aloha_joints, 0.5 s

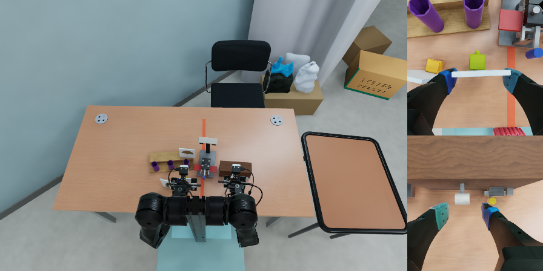R joints -14 11 -7 97 12 -12 -44, 257 -180 82, 57 -5 -82, -7 -100 1, 41. L joints 16 -9 27 109 1 27 56, 234 79 114, 56 -2 -83, -3 -100 0, 60. Camera -179 -37 1311, 50 2 -87, 1 -100 -1
[0.272, -0.152, 0.473, 1.900, 0.010, 0.471, 0.978, 0.64, -0.250, 0.200, -0.117, 1.700, 0.202, -0.209, -0.773, 0.45]

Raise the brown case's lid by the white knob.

[0.120, -0.179, 0.399, 2.072, 0.039, 0.450, 1.292, 0.21, -0.177, 0.183, -0.128, 1.566, 0.213, -0.179, -0.708, 0.00]
